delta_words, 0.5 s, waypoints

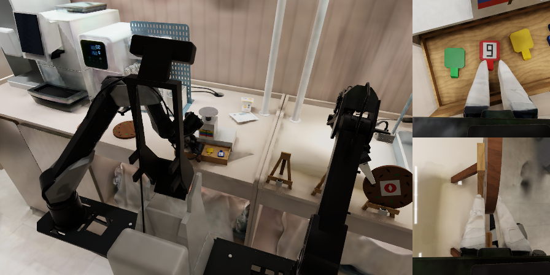R 494 546 534, 50 73 -47, -35 -32 -88, 11. L -38 634 774, 31 78 53, 86 0 -50, 17. Camera 652, 0 59 81, 100 0 0

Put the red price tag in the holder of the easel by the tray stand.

R down 1 away 2 tipaway 0 open 19 L left 2 down 3 near 1 tipnear 1 tipleft 1 close 13
